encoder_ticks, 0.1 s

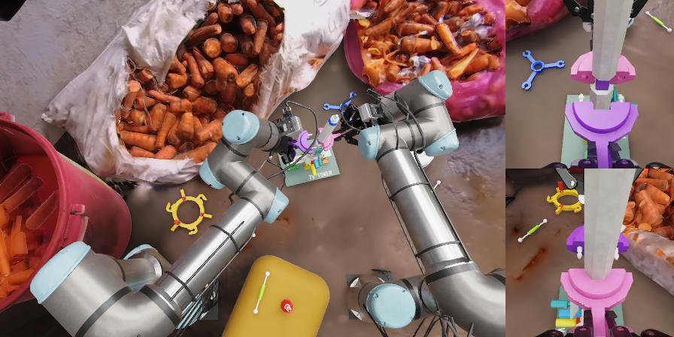R joints -78 -95 -103 -73 128 -273, 486 -166 253, -14 60 -79, 97 24 1, 13. L joints 49 -91 113 -138 -107 -149, 456 -29 259, 12 -49 -86, -97 -25 0, 13. Camera 139 92 1265, 24 0 -97, 0 -100 0
1156,969,872,1215,3502,-1056,13,2604,1009,3336,478,834,348,13

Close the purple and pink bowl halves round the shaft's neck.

1156,969,873,1215,3501,-1056,0,2604,1009,3336,478,834,348,0
